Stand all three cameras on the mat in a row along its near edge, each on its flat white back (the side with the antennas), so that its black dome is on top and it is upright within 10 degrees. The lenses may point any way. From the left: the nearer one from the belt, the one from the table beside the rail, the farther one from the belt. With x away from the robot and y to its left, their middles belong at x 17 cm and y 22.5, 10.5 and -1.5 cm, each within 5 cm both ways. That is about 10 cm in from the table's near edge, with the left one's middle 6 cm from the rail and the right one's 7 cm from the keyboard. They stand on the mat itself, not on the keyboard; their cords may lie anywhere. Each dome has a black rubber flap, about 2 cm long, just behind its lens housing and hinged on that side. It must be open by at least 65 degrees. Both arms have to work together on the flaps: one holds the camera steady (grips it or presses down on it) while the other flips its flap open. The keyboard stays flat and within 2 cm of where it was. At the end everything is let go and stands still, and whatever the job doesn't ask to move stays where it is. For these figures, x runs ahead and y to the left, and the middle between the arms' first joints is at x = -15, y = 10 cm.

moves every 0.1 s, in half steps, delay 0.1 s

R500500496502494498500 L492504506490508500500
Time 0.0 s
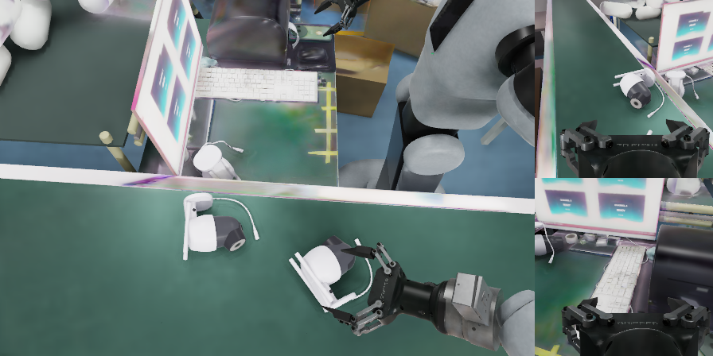C563 R537687480420557483480500598102e682648467 L526652278426558533541501591102e668618278

R500498494504488494500 L481510513480516501500
R500498498504490494500e498476554 L483508515482516501500e487452473
R500498498504490494494e500468558 L485510515482516501500e485442473
R504502494506486492494 L483514515478520499500
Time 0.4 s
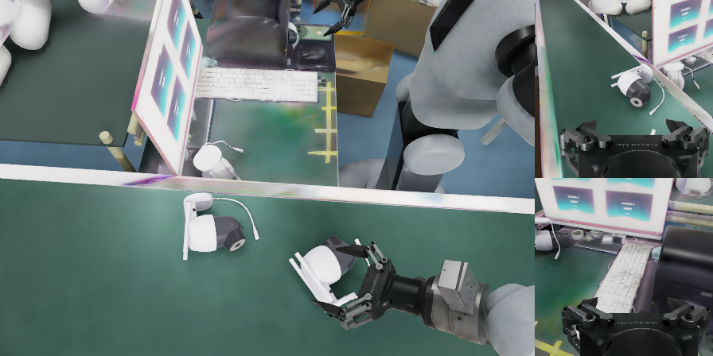C563 R537686479422559479473499596102e681646474 L523653280428561533549512586102e665613275

R502500498506488494495 L485510515484516499500
R502500498504490496500 L485508515484516501500
R502500496504488494500e492464558 L483510515478520501500
R502500498504490494500e491458560 L485508517482516499500
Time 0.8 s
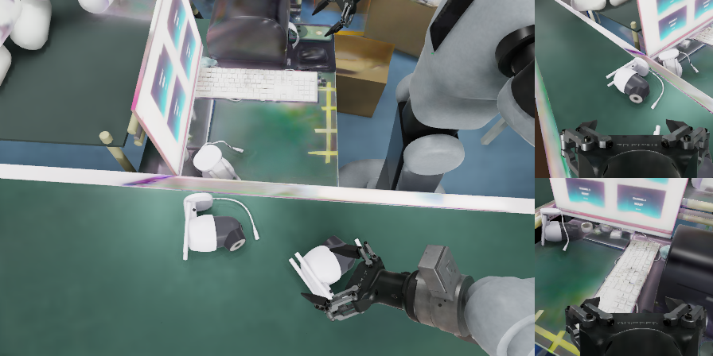C563 R538686477426563475465497594097e680642483 L519655282431565533559524577102e661608270

R502502498506488494500 L485508515482516499500
R502502496506486492500 L483512515478520501500
R500500498504490494500 L485508515484516501500
R500498498504490494500e486458549 L487508515484516499500
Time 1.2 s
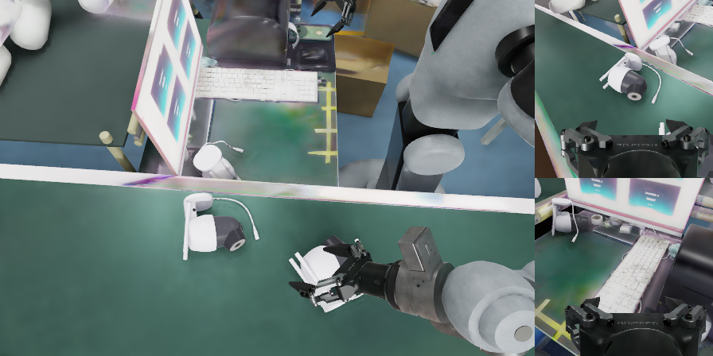C563 R538686477432567471457496590097e677635493 L516657285435569531568534565102e656605266

R502498494504486494500e481446559 L483510515478520501500e467506479
R502502498506488494500 L485508517484516501500e473512485
R502502498506490494494 L483506517486516501500
R502500494506488494494 L481510517478520499500
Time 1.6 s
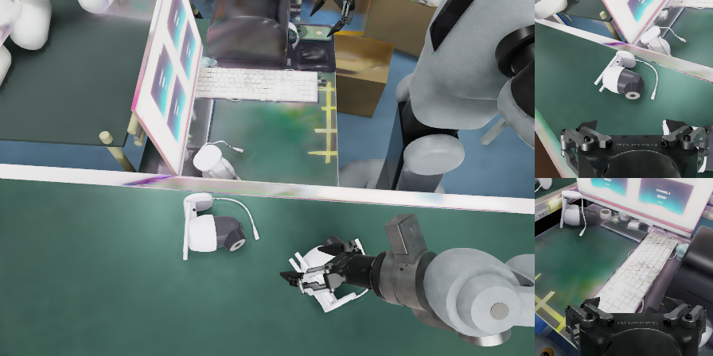C563 R538685476436570468450495587096e674628502 L513658287438573529574542553102e650606262

R500498498504490494495e478454543 L485508515484516499500
R502500498504488494500e474446547 L487508517484516501500e473506487
R504502498506486492500 L483512513478520501500e465508484
R502500498504490494500 L485506519484516499500
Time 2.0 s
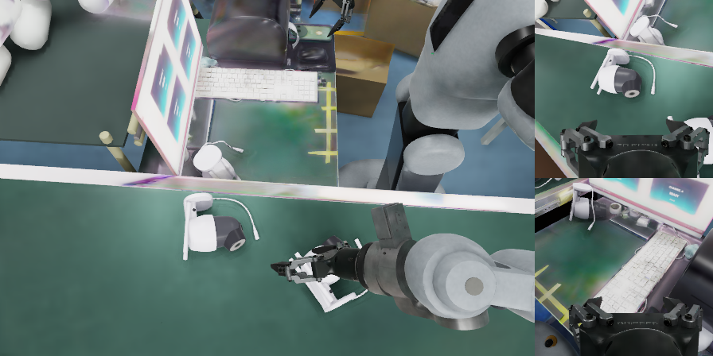C563 R538685475442574465443494582091e669622510 L510660290441577526579548537102e644605259

R500498498504490496500 L485506515484516499500
R502500496504486494500e468456539 L481510515478520501500
R500500498504490494500e470452537 L487508515484516501500
R500502498506490494500 L489508516484516501500e470506491
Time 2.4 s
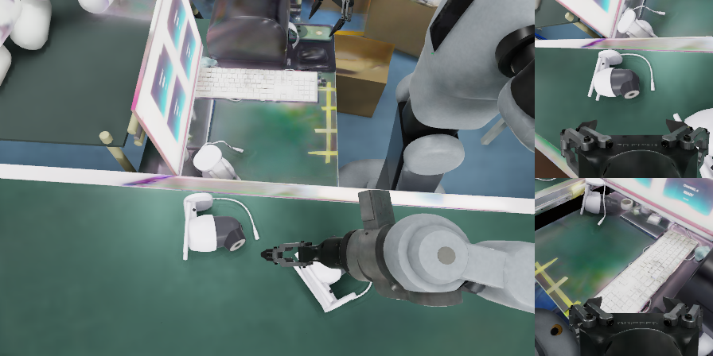C563 R538684473448576462436494577091e664617515 L506662293444580523583553520102e637604256

R502500496506486492500 L483512515478520501500e461506486
R500498498504488494500 L485508519484516499500
R498498500504490496494e471470523 L487508517484516499500
R502500498506488494494e467464525 L481510513478520501500
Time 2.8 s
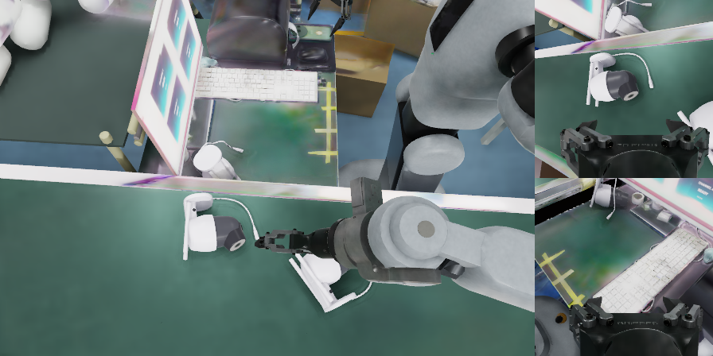C563 R538684472454579461430494571090e659612520 L503664295446582518584554504102e630604254

R500500498506490494495 L487508515484516501500
R500500496504490494495 L487508515484516499500
R500500496504486494500 L483510515478520501500
R500500498504490496500 L487508515484516501500e468504495
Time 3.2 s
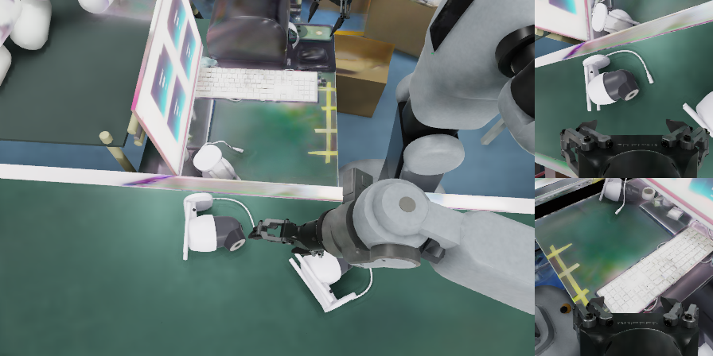C563 R539683471460583460424495565084e653607524 L500665297447584513583554485102e623602252

R498498498506490496500e471478517 L489510516484516499500
R502498496506486492500e461474518 L481510517480520501500
R500498496504488494500 L485506515486516501500
R498500500504490494500 L491512514484516499500
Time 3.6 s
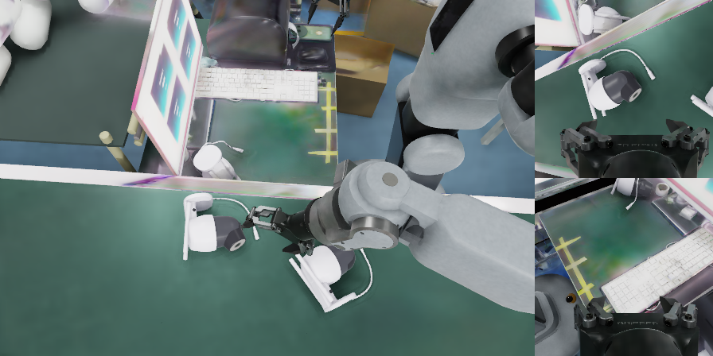C563 R539683470467585460419496558082e647604527 L496667300447585509579552469102e616602251

R502500496504488494500 L483512515478520499500
R498498498504490496500 L489510518484516499500
R498498498504490496500 L489510514484516501500
R500498496506486494500 L485514513478520501500
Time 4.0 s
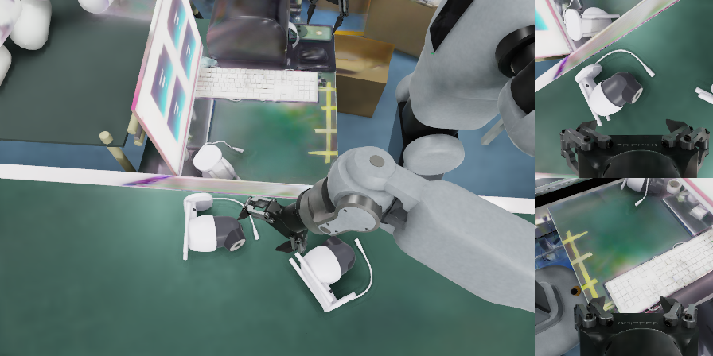C563 R539683470473587460414497552082e641603530 L493668302448585504574548453102e609601250

R500498496504490494500 L489510518484516499500
R498498496504490494494 L489510516484516499500
R500498496506488494494 L483512513478520501500
R498498498504490496495 L489512516484516499500
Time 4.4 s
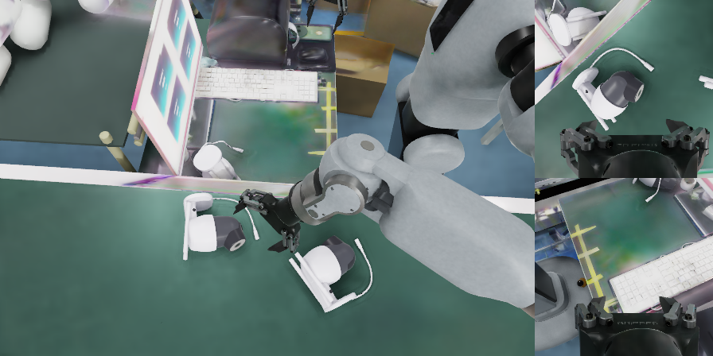C563 R539682469480590461410499544079e635602531 L490670305447585499567541438102e602600250

R498498498504490496500 L489512514484516499500
R498498498506486494500 L483512513478520501500
R498498496504490494500 L489510514484514501500
R496498496504492496500 L491510512484512501500
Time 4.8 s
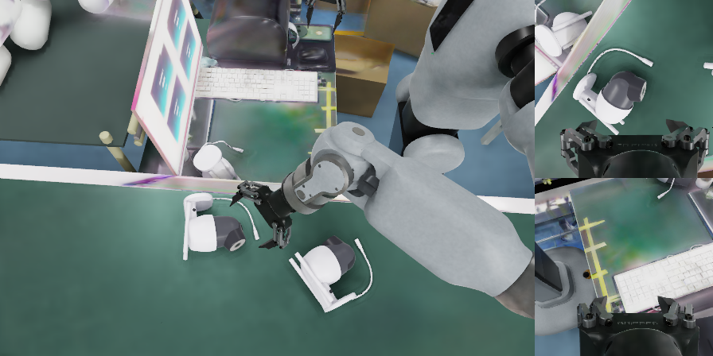C563 R540682468486592462407501537076e629601533 L487672308446584494558533425102e594600251

R498498496504490494500 L488512511480516501500
R498498496504488496500 L489512518484518499500
R496498498504490496500 L490510512486514499500
R498496498504490496500 L488510509484512501500
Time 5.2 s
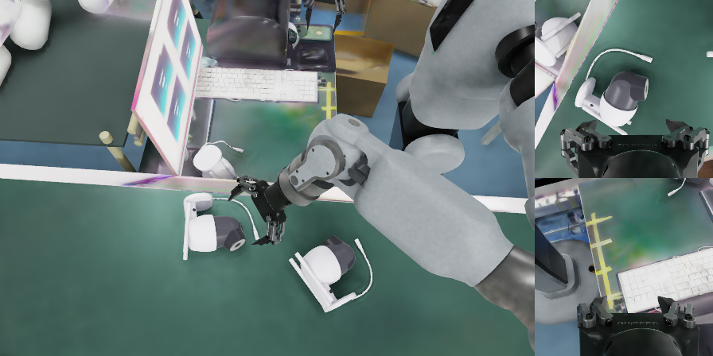C563 R540682467492593464405504530076e623601534 L484673310444582490549524416102e588599252

R496496498504492496500 L490510510484512499500e468486509
R496496498502494498500 L494510508488512499500e474486507
R496498498502494498494 L488502503488510501500
R498498500502492498494 L490506506490508502500
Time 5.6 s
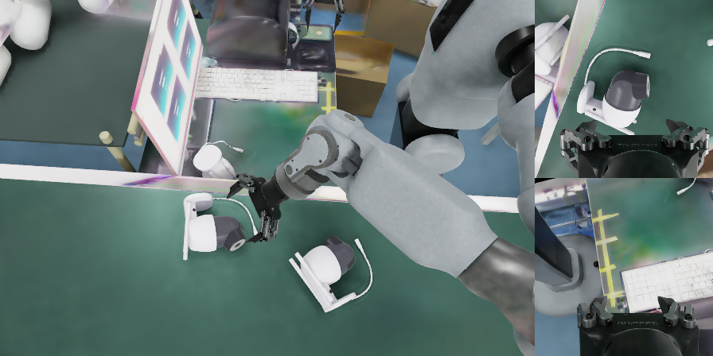C563 R540681466497594466403506525076e619600534 L482675312442581487542515410102e583598253

R498498498502492498500 L490504508490508502500
R496496500502496498500 L494506504490508500500
R496496498502496498500 L494508504490508500500
R496498500502496498500 L494506504492506500500
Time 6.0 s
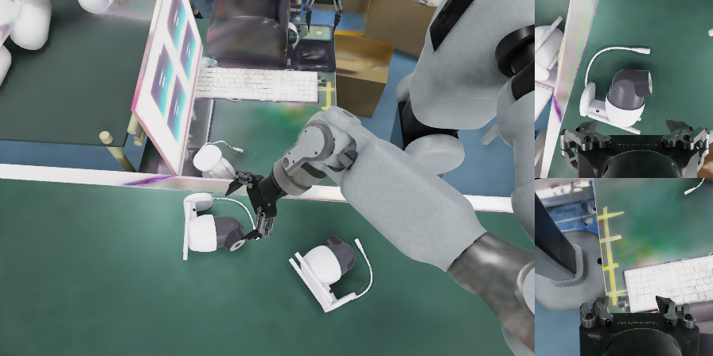C563 R540681466500594467402507520071e616600535 L480675313440579485536509407102e579597254

L498506502496504500500
R496498500502496500500 L496504502494504500500
R498498500502494498500 L496506504492506500500
R498496498502494498500 L494506506492508500500
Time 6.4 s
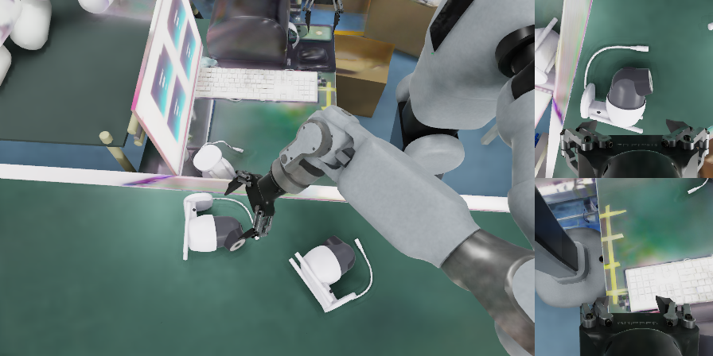C563 R540681466502595468402508518071e613599535 L479676314440578483533505406102e577597255

R498498500502496498500 L494508504492506500500
R498498498502494498500 L492506504492506502500
R498498500504494498500 L494506504492508502500
R498498498502494498500 L496508504492506500500
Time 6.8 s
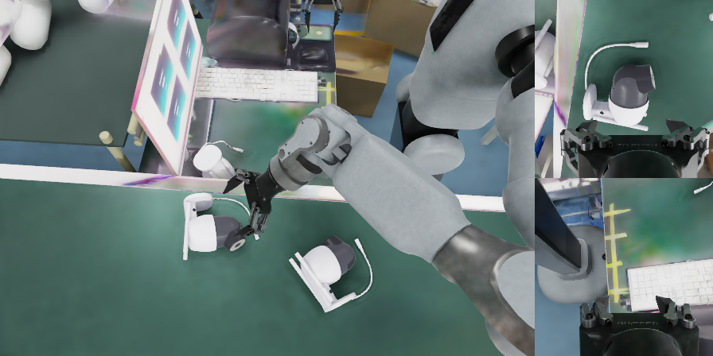C563 R540680465505595469402510514071e611599535 L478677315438576482528500404102e574597256

L498506504496504500500e486492505
hold
hold
hold
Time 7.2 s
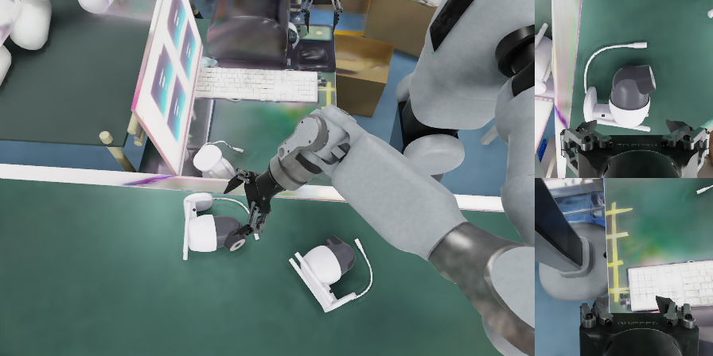C563 R540680465506595470401510513071e609599535 L478678316438576482525497403102e573596257

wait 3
L492510498
L486518495
L484526493
L484528493
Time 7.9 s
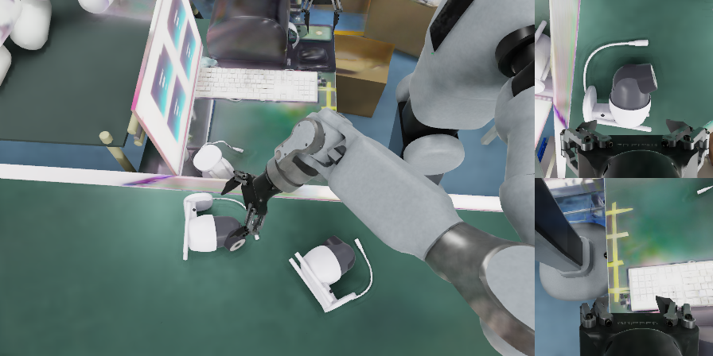C563 R540680465506595470401510513071e609599535 L476679315437576482525498403102e572596257

L484526493
L484526493
L484526495
L484526493
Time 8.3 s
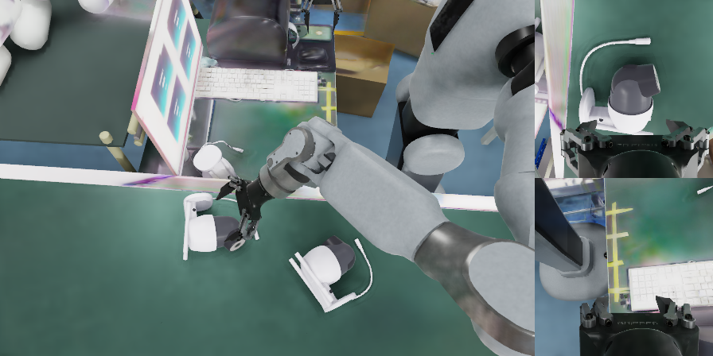C563 R540680465506595470401510513071e609599535 L472684315437576482525498403102e569596258

L484526493
L484526493e478492511
L486524495e478490511
L486518493
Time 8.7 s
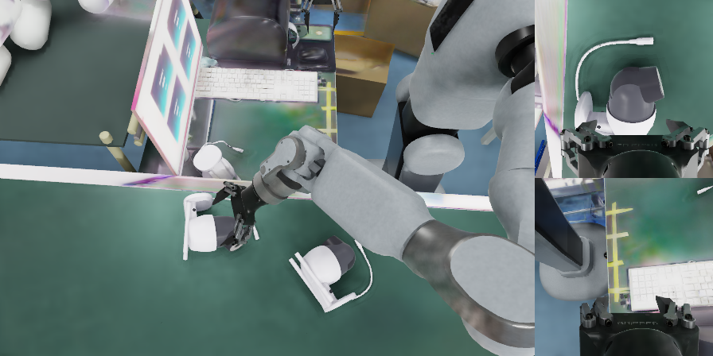C563 R540680465506595470401510513071e609599535 L469690314437576482525498403102e566596260

L488516493
L490516496
L490516496
L492514498
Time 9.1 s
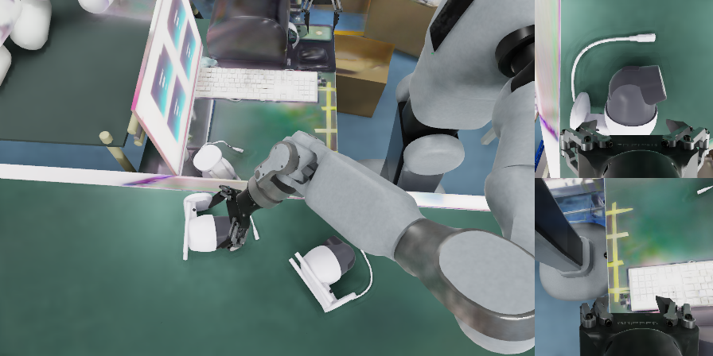C563 R540680465506595470401510513071e609599535 L467692313437576482525498403102e564596261

L492514496
L494512498e486490509
L494512498e486488509
L494508498
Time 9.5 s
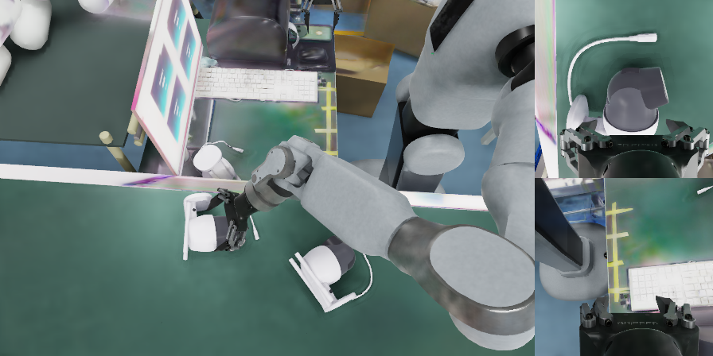C563 R540680465506595470401510513071e609599535 L465695312437576482525498403102e562595262

L494508498
L494508498
L496510500
L496510498
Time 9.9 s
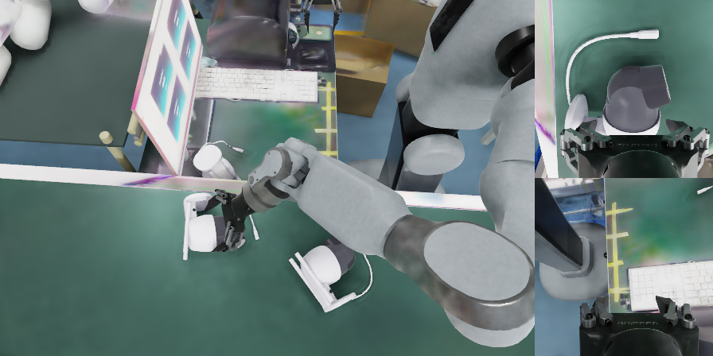C563 R540680465506595470401510513071e609599535 L464696312437576482525498403102e560595263

L496510498
L496510498
L496512498e486492509
L496512498e486492509
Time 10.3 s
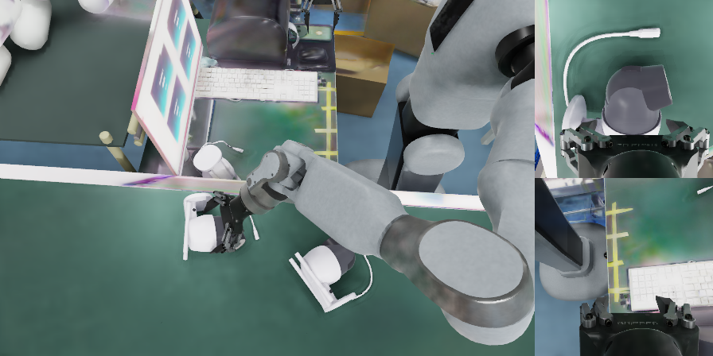C563 R540680465506595470401510513071e609599535 L463698312437576482525498403102e559595264

L494506498
L496502500
hold
hold
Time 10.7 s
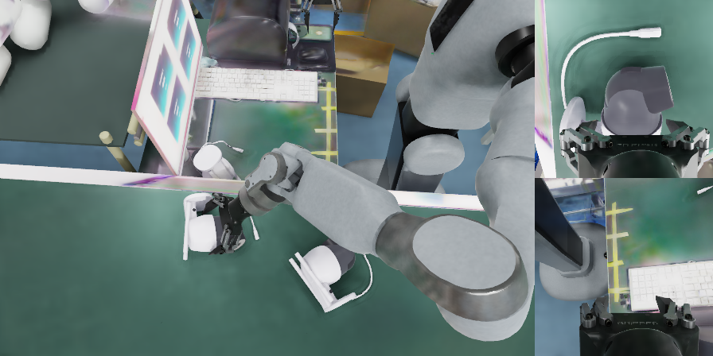C563 R540680465506595470401510513071e609599535 L462699311437576482525497403102e558594265

hold
L500502500500500498469
L500502500500500498469
L500500500498500500476
L500498500498500500484
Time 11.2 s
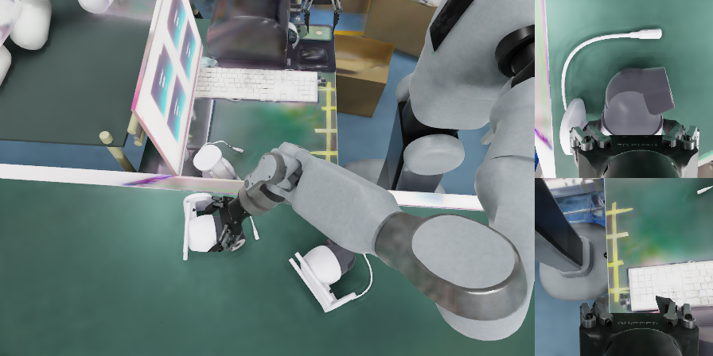C563 R540680465506595470401510513071e609599535 L462699312438576482525497403087e558594265

L500498500500500500484
L500500500500500500484
L501466514
L501434530
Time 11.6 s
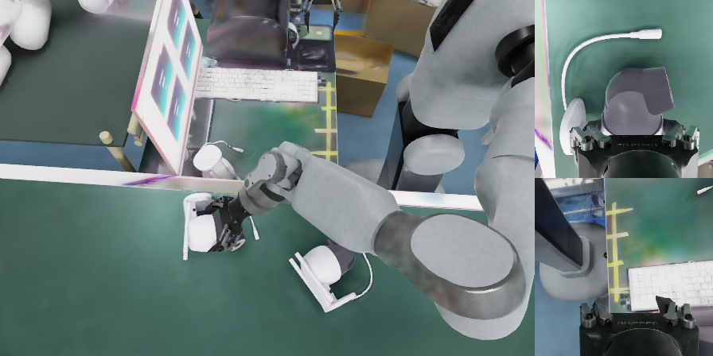C563 R540680465506595470401510513071e609599535 L463699311439576481526496403087e557593265

L496404558
L499398570
L501398580
L499398578
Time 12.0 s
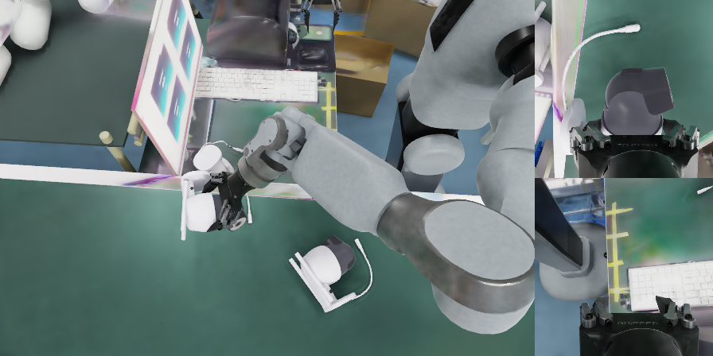C563 R540680465506595470401510513071e609599535 L463682321439577480526496404087e556589266

L498436548
L497474520
hold
hold
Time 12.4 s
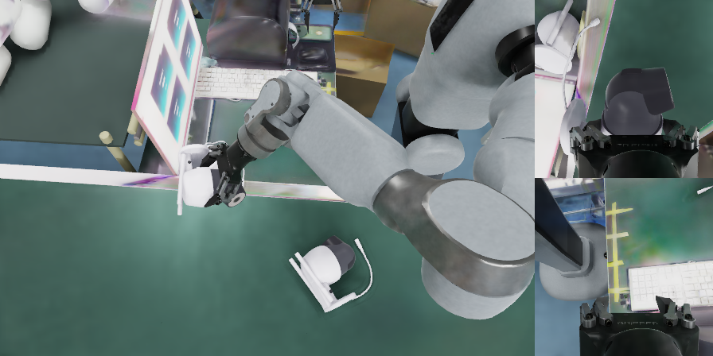C563 R540680465506595470401510513071e609599535 L463672329438576481525497403087e554585269

hold
hold
hold
hold
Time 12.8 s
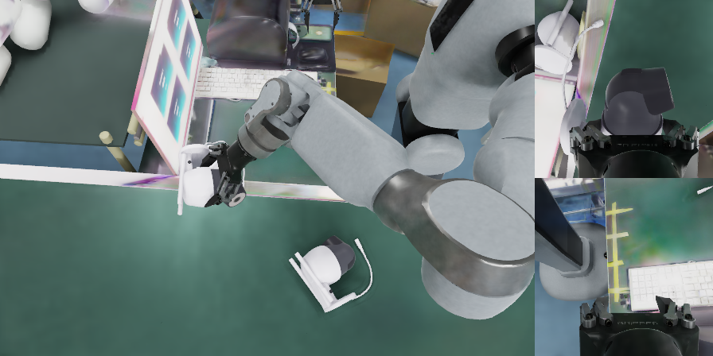C563 R540680465506595470401510513071e609599535 L463672329438576481525497403087e554585269

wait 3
L510500504506500498490
L522502507512500497490
L528500509514502497490
L528498511514502499490
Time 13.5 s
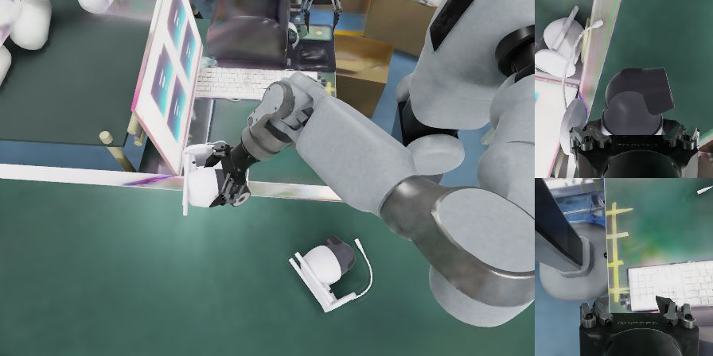C563 R540680465506595470401510513071e609599535 L466673329440578485526501403087e557586267

L527498513514502499490
L516498511510500498490
L516498511510500498490
L520498511512500499490
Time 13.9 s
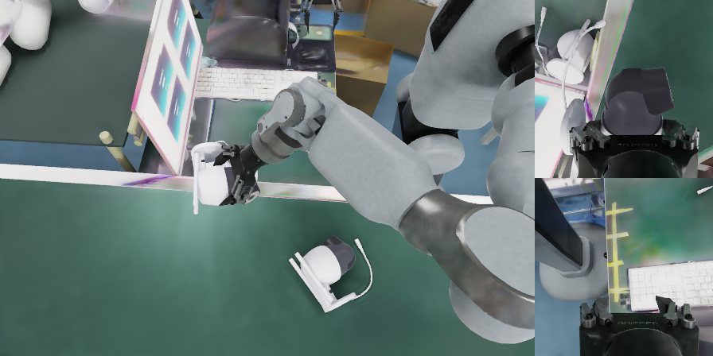C563 R540680465506595470401510513071e609599535 L471673331441580492526509404087e562587263

L526498511514500497490
L525498515516500497490
L523496513516500499490
L525498513514500499490
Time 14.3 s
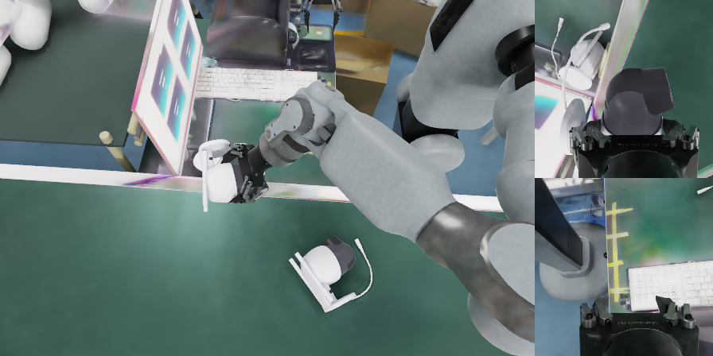C563 R540680465506595470401510513071e609599535 L476673333443582500527518405087e568589259

L525498513516500499490
L527500515516500497490
L527500513516500497490
L519498513514500499490
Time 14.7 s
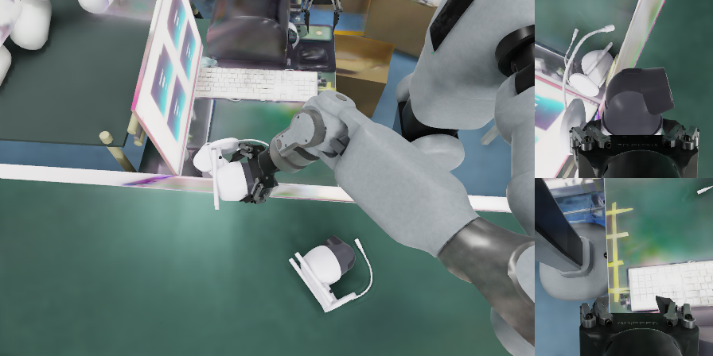C563 R540680465506595470401510512071e609599535 L482674335445583508528528408087e575592256

L520498511514498499490
L523500515516498497490
L527502517516498497490
L527502515516498497490
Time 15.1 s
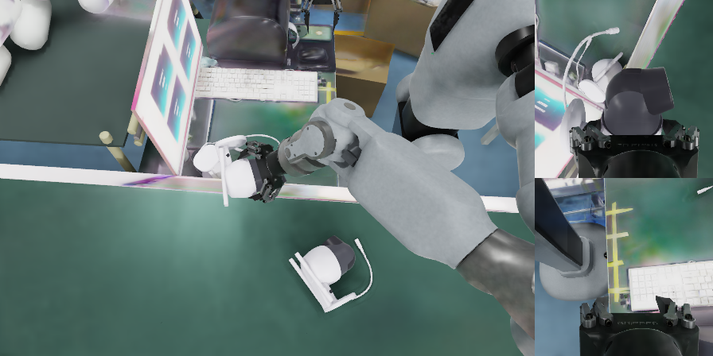C563 R540680465506595470401510512071e609599535 L486674337446583516530537412087e581594254

L519502513512498499490
L519502513512498499490
L523504517516498497490
L527506517518498495490
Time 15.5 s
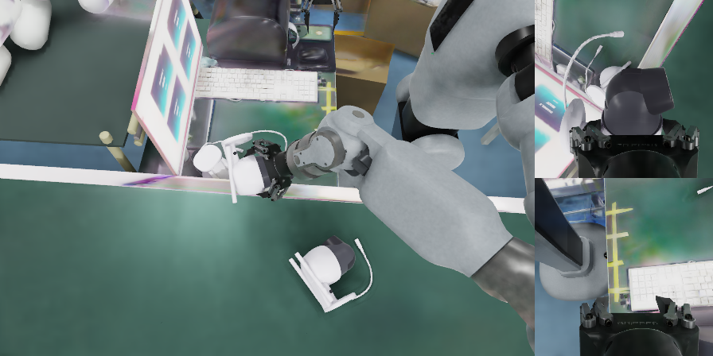C563 R540680465506595470401510512071e609599535 L491674340447581523532545417087e587596252

L527506517516498495490
L520504511510498496490
L519504513512498497490
L521504519516496495490
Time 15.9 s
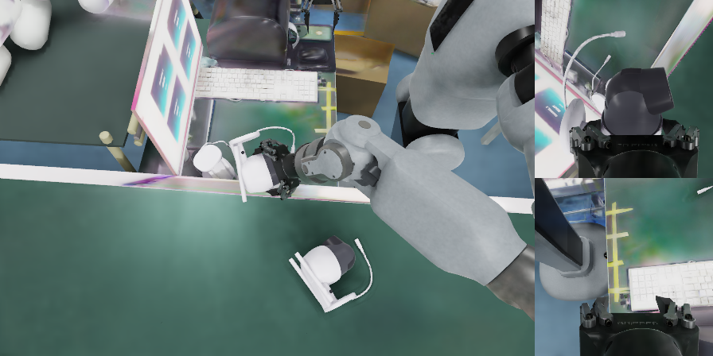C563 R540680465506595470401510513071e609599535 L495675342449580530536552422087e592598251

L527508519516496495490
L527506521516496495490
L519506515512496497490
L517504515510498496490
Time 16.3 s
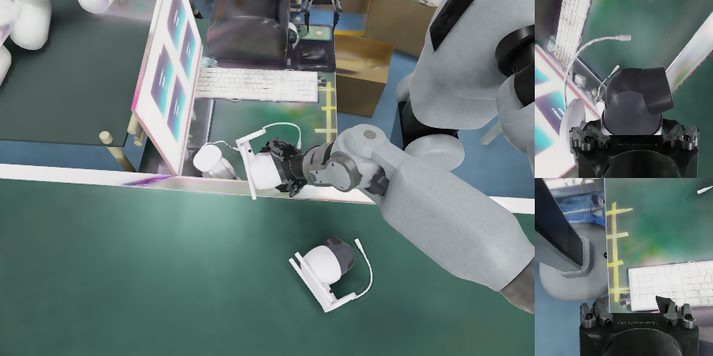C563 R540680465506595470401510512071e609599535 L499676345451579537540559430087e597600251

L521506519514496495490
L525508523516496493490
L525510523516496493490
L517506517512498497490
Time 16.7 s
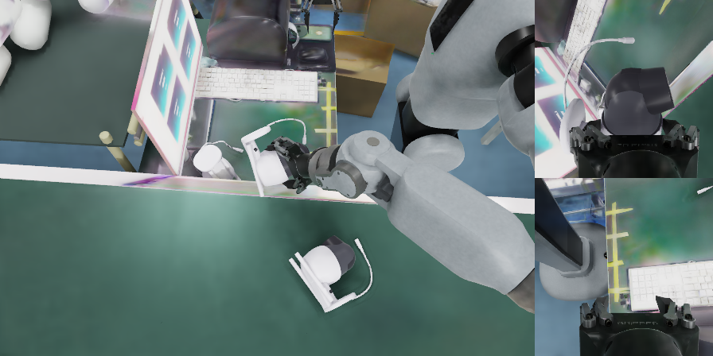C563 R540680465506595470401510512071e609599535 L503677349452577543544563437087e600601250

L517506517510498496490
L519506521512496495490
L523508525514496493490
L523510525514496493490
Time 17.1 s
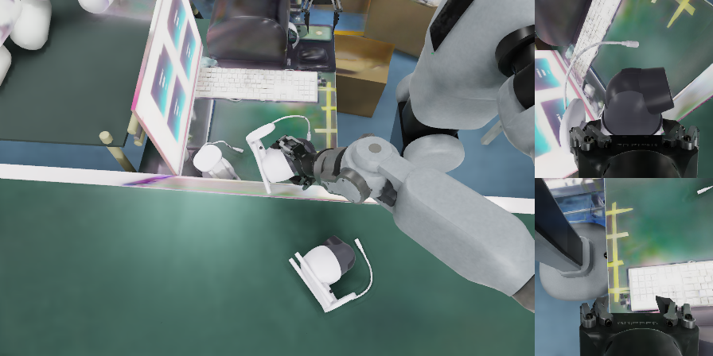C563 R540680465506595470401510512071e609599535 L507678352454574548548567443087e602601250

L517508521512496493490
L517508521512496493490
L517508523512496493490
L521510525512498493490
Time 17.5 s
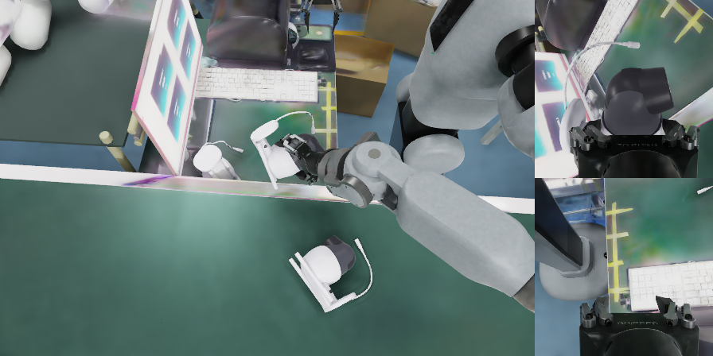C563 R540680465506595470401510512071e609599535 L510680356456572553554569451087e602601250

L521508529514498493490
L521510529514496493490
L519510527512496493490
L519510529510498492490
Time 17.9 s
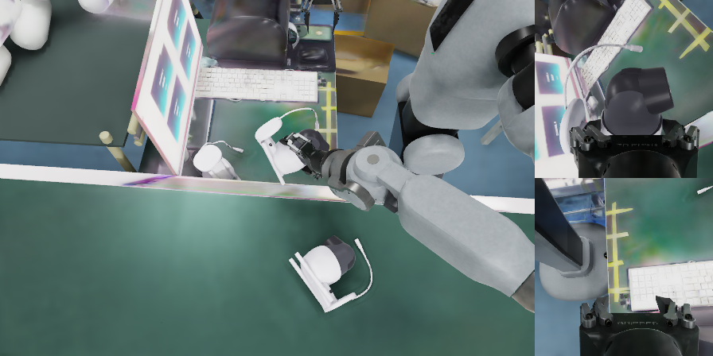C563 R540680465506595470401510512071e609599535 L513682360457569558559570459087e602601250

L517510529510498492490
L519510529512498491490
L519510527512498491490
L513508521508498494490
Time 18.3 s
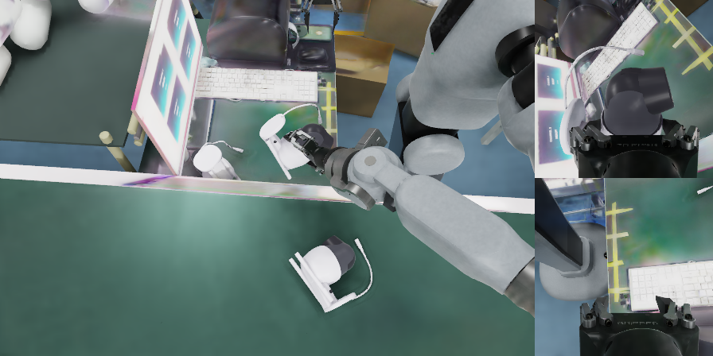C563 R540680465506595470401510512071e609599535 L516683366460567562564569466087e598600250

L511510520506498494490
L513510525508498492490
L515512527510498490490
L513512525510498490490
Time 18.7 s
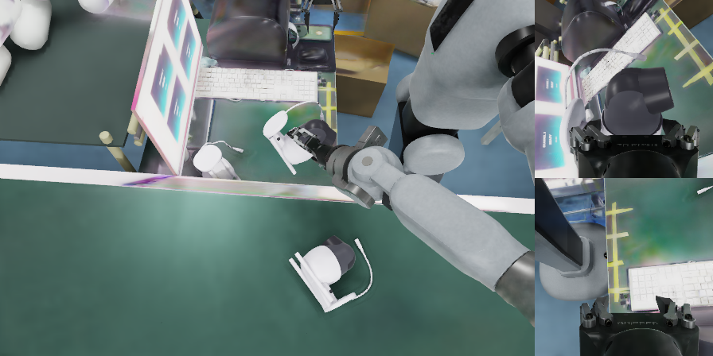C563 R540680465506595470401510512071e609599535 L519685370462565566567568471087e594599251

L513512525508498490490
L513512525508498492490
L513512527508498492490
L513514525508498490490
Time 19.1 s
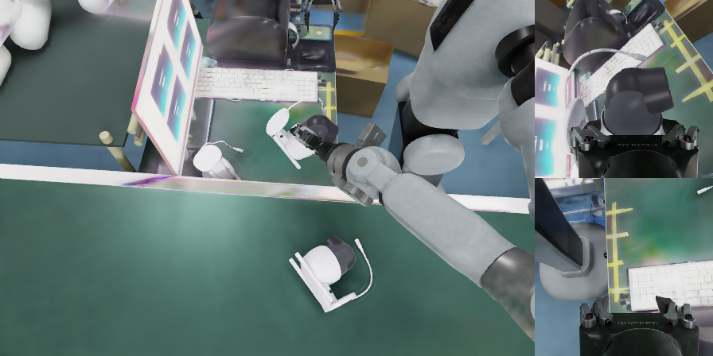C563 R540680465506595470401510512071e609599535 L521687375465563569572565477087e589599252

L513512527508498490490
L513512525508498490490
L513512527508498490490
L511512526508498490490e457490514
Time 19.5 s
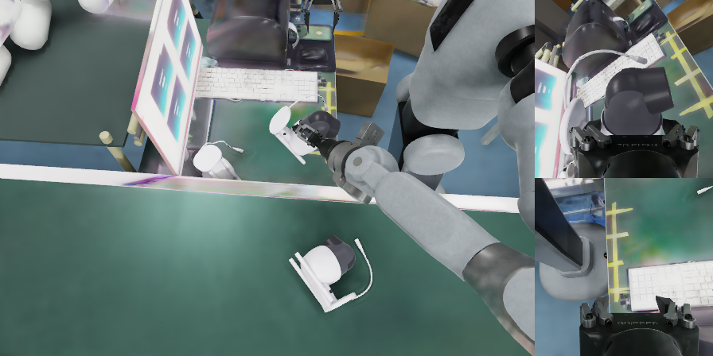C563 R540680465506595470401510512071e609599535 L524690380468562572577561482087e583599253

L509508518504500494490e466488511
L507506516504500496490
L507508522506498492490
L511512526508498490490
